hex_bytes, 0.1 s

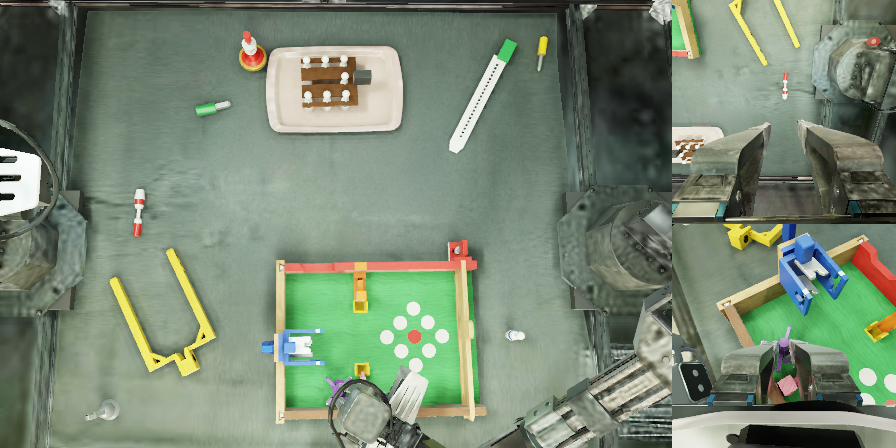R 23 794 -95, -62 70 35, 49 1 87, 10. L -299 519 117, 0 100 0, -100 0 0, 22. Camera 858, 2 98 18, 100 -2 0

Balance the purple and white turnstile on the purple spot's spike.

81580B804800800800FFF800800800800800800928
